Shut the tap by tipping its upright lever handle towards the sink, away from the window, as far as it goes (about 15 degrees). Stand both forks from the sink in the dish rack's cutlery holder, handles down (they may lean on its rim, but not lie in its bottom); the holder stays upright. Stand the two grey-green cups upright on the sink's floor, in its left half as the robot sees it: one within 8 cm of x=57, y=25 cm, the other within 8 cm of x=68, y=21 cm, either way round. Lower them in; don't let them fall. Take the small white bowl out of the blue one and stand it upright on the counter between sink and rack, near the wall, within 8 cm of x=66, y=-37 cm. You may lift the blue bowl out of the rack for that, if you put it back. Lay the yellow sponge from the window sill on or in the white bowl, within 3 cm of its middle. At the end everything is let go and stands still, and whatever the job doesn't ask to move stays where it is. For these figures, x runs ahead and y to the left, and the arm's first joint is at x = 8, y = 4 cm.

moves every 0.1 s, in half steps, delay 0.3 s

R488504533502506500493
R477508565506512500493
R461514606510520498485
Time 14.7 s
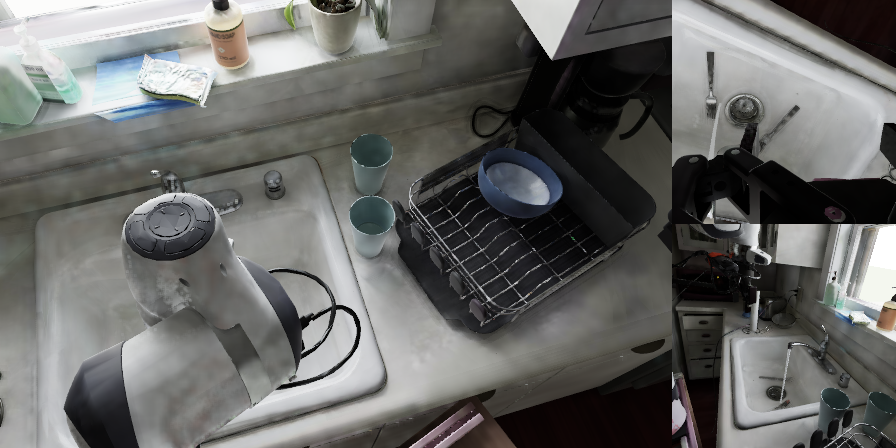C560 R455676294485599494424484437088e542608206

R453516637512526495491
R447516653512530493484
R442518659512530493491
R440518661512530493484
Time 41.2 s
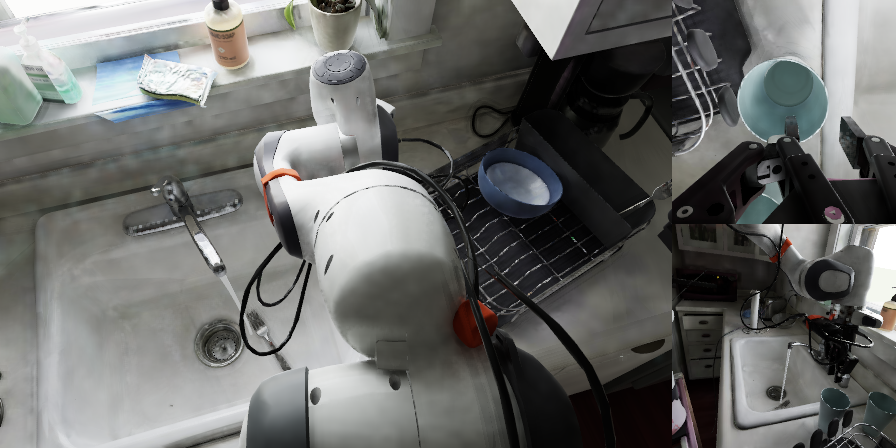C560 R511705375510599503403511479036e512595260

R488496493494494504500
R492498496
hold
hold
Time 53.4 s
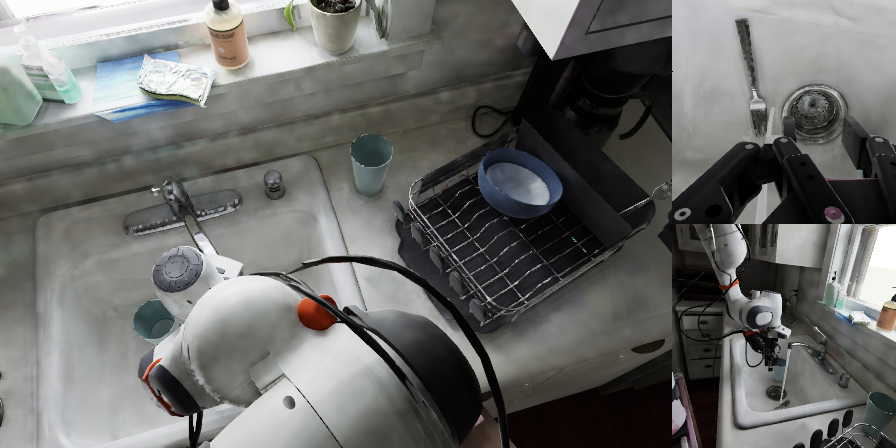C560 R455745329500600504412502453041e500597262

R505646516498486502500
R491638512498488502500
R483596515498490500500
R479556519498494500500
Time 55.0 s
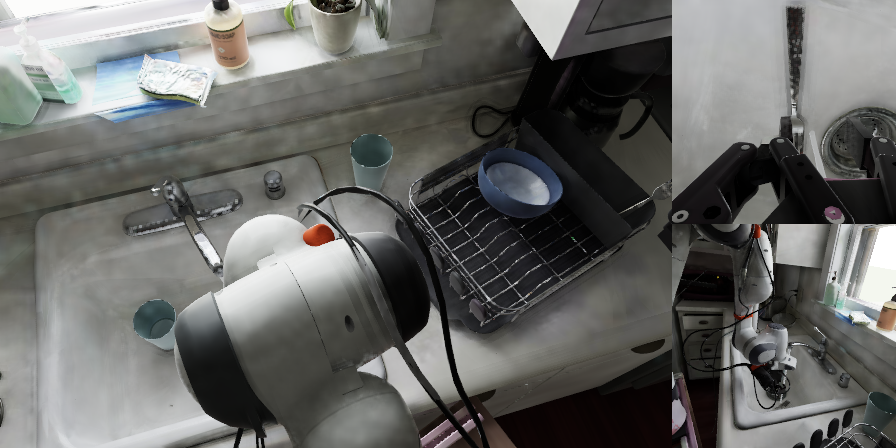C560 R463772335496600504417499444044e494609287

hold
hold
hold
hold
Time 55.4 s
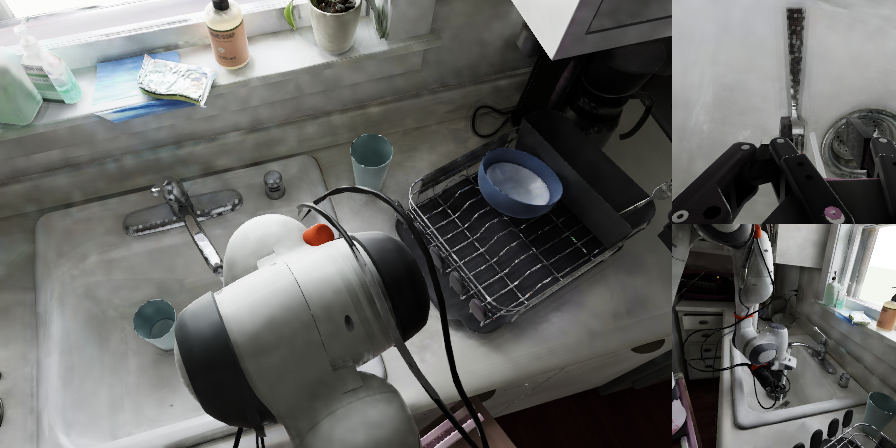C560 R463772335497600504417499445044e493610288

hold
R496522508
R495546516500498500500
R491576526
R490600537
R488612539
R486614539502496502500
R489600531
R491584524
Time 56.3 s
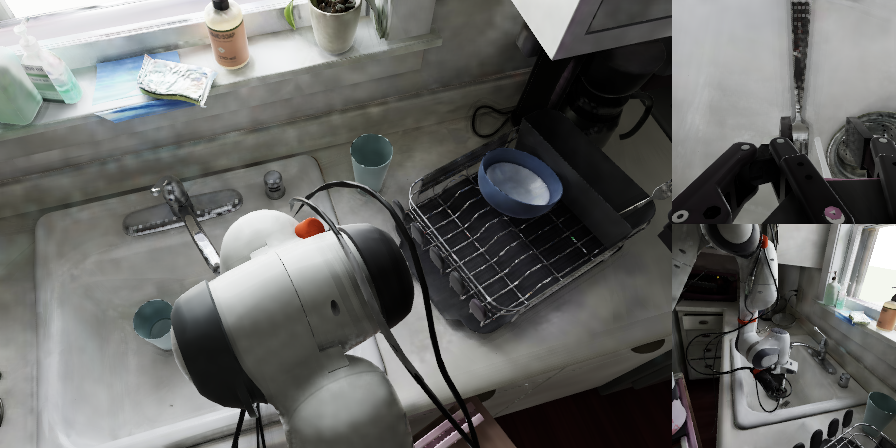C560 R463780337498600503417499444044e490616293

R495562518
R497546514506498502500
R499530512506498502500
R500520508
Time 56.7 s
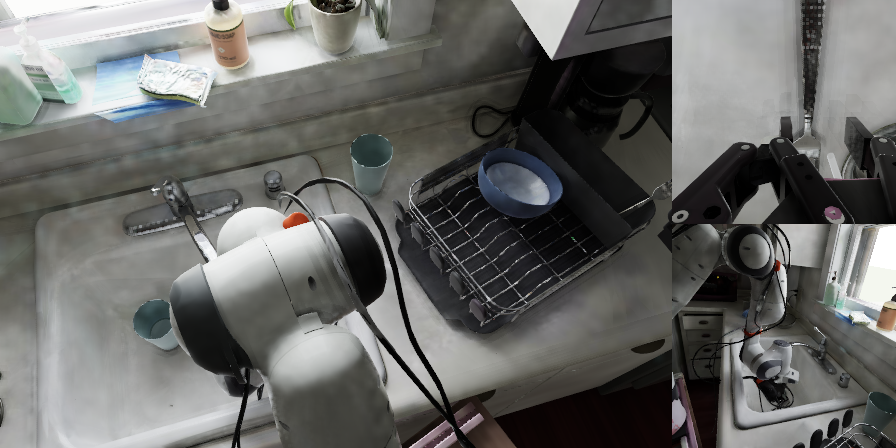C560 R461792340498600502417499444044e486626301

R500512506
R500510506
R500510506
R502510506
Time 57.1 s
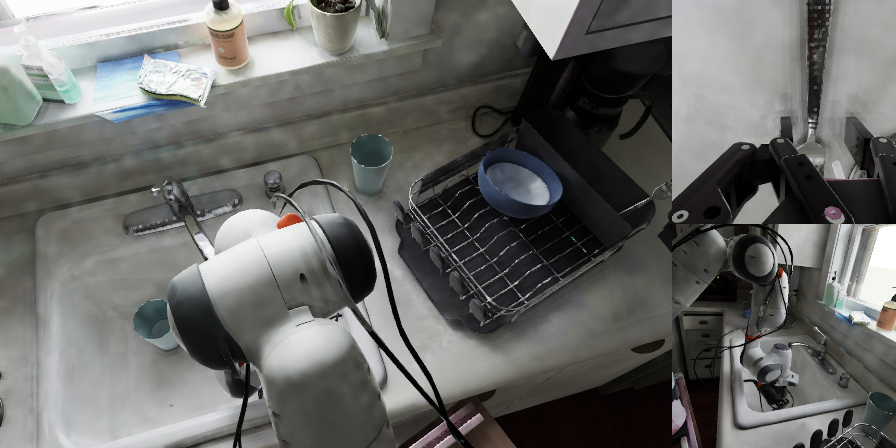C560 R461795341498600503418500443044e484629303

R502510504502498502460
R502508502502498502460
R500504502500498500460
R500502502500498500470
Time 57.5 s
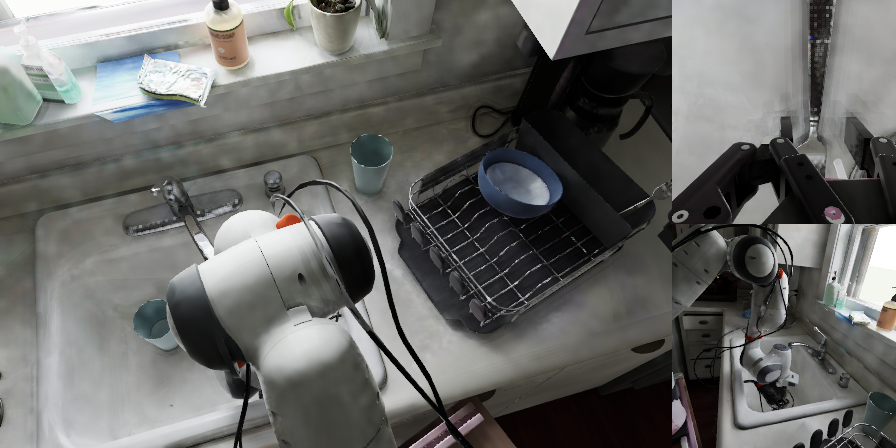C560 R461795341497600504417500443041e484630303

R500500502500498500480
R502500500500498500480
R502484500500498500480
R502468498
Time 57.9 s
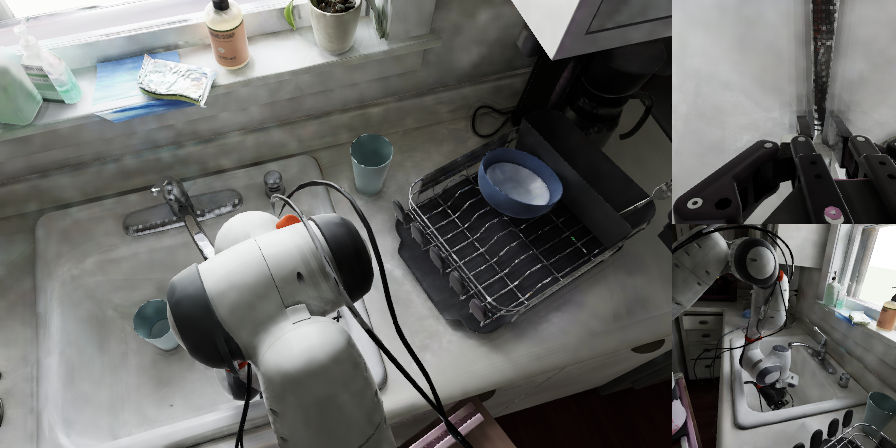C560 R461796341497600504418500443021e484630304

R502442492
R503418486
R507406476
R508402466
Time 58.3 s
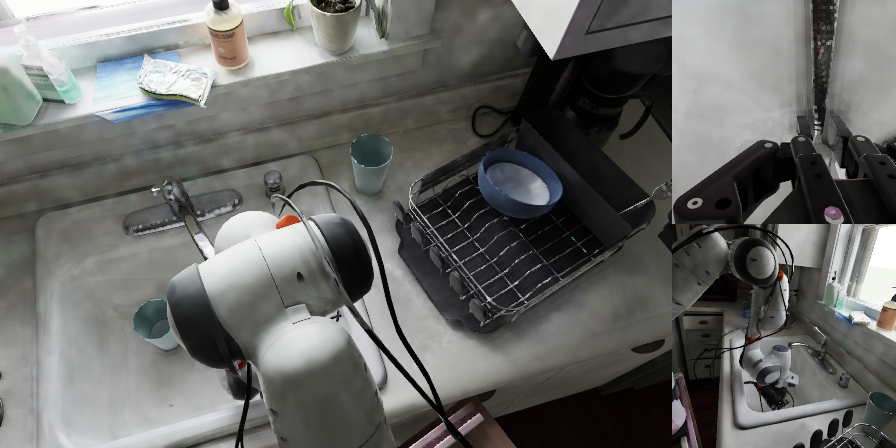C560 R461795342496600505418500443021e484629303

R510422463
R510444467
R511464471494502498490
R511478475494502498490
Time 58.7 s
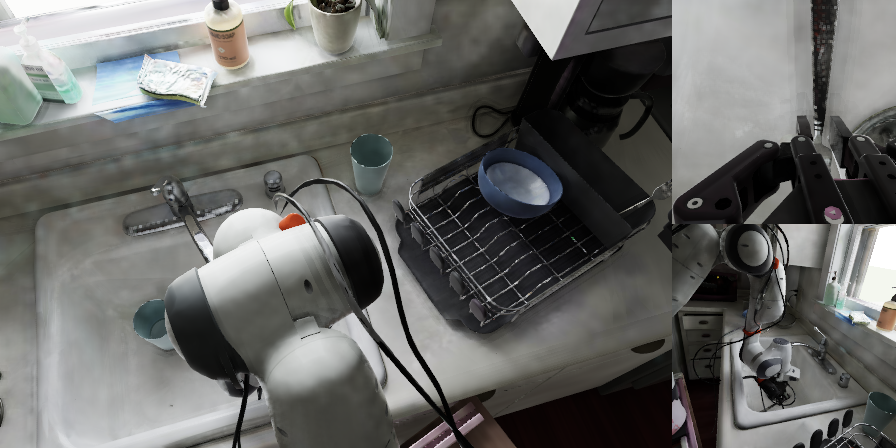C560 R460785342496600507418501442021e486623299

R509482478494502498490
R507484480
R507482486
R506484492
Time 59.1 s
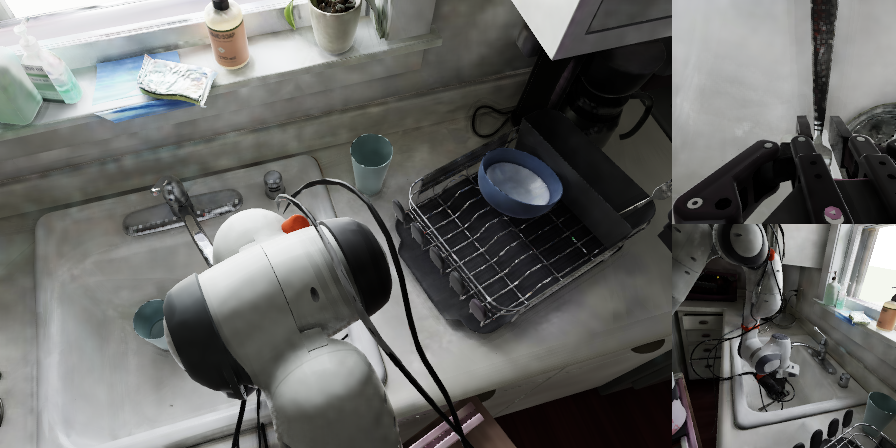C560 R461783340497600506418500442021e488619296

R504490496
R502496498
hold
R498504500
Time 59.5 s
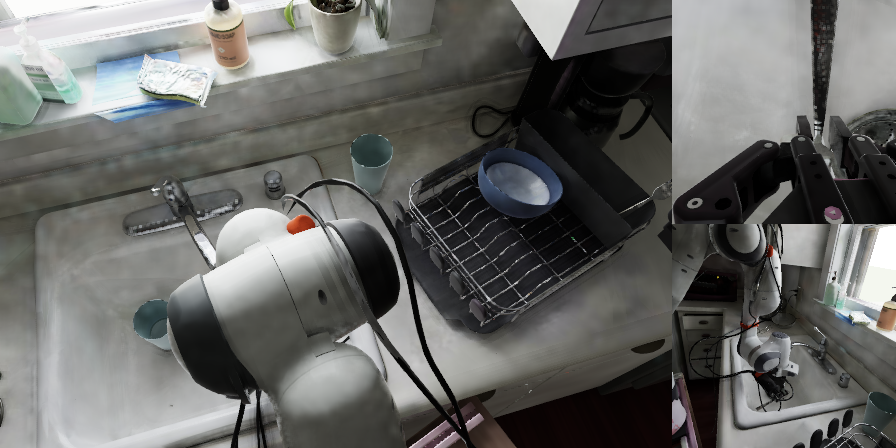C560 R462781338497600504418500443021e489617294

R498504502
R498504502
R498504502
R498504502
R498504502
R498504502
R498504502
R506470504500502500490
R514436503500504500490
R539402524496512498490
R564376543494520494490
R579362560494528494490
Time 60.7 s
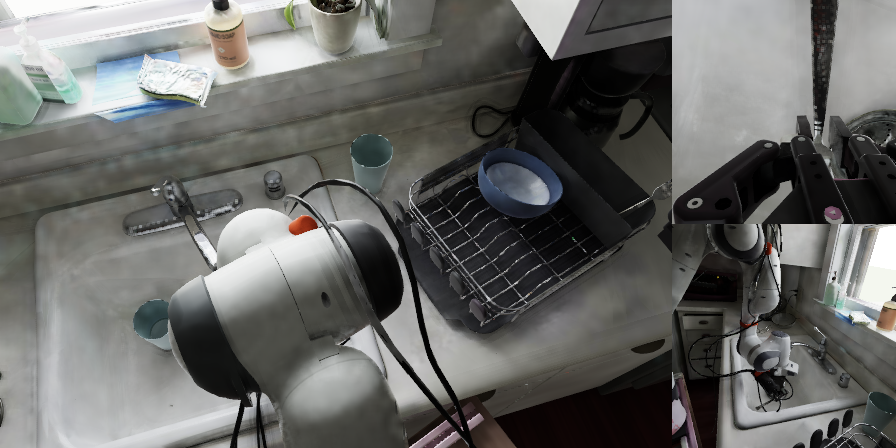C560 R462779338497600503418499443021e492614292

R582358570496530494490
R568360573498532498490
R554362573502532500490
R546364574504532500490
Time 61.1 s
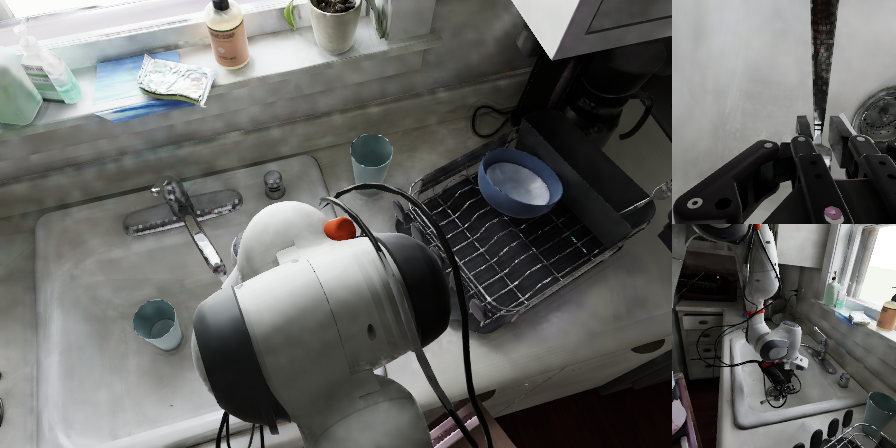C560 R472762347500600500411500454021e500606284

R544364576504534500490
R546364578504536500490
R548364580506540500490
R552366582506542500490
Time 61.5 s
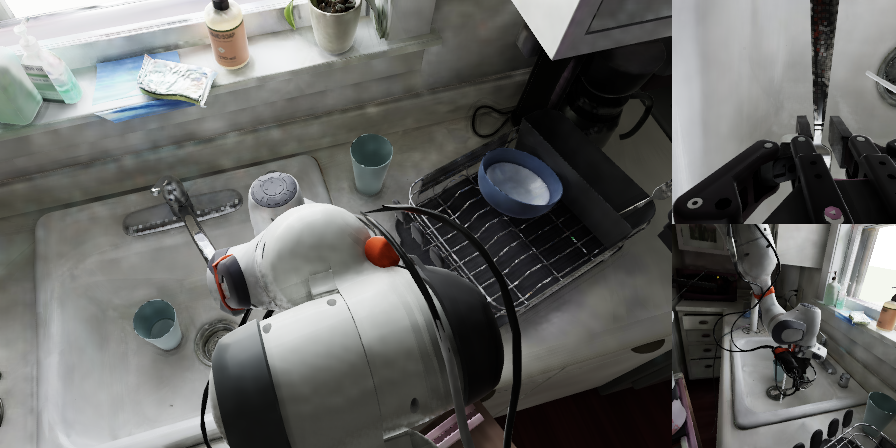C560 R479742358499600501405500468021e505600273

R554368581506542500490
R564372581508544498490
R572378581512546497490
R588386576516548495490
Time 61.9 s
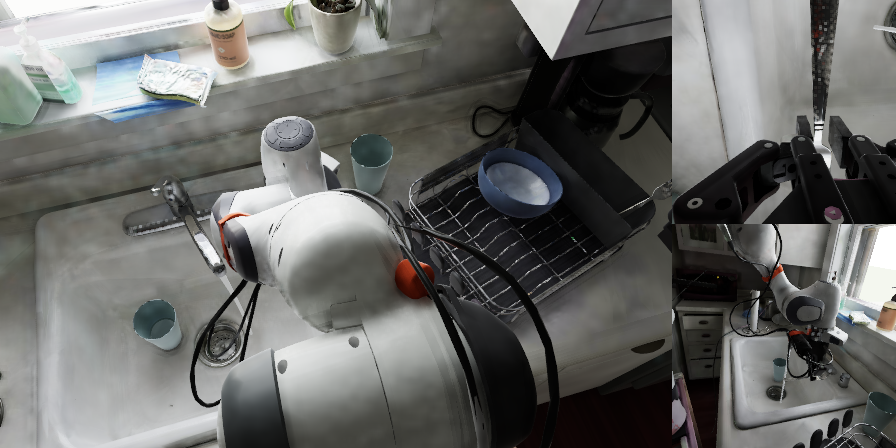C560 R486722370499600504401500485021e508597266

R604394571518550493490
R621404562521552489490
R633412557525552487490
R641426547527552485490
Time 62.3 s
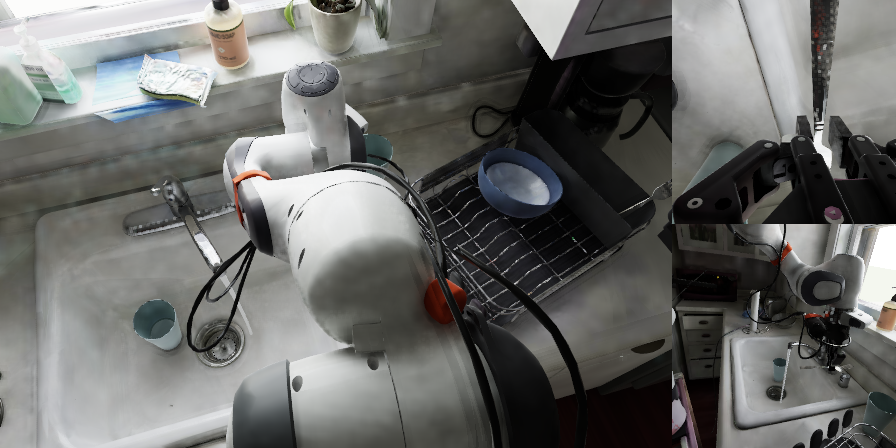C560 R496705381500599511400499505020e510596262

R644436543531550482490
R646448539533550482490
R648456535535548482490
R651464527537546480490
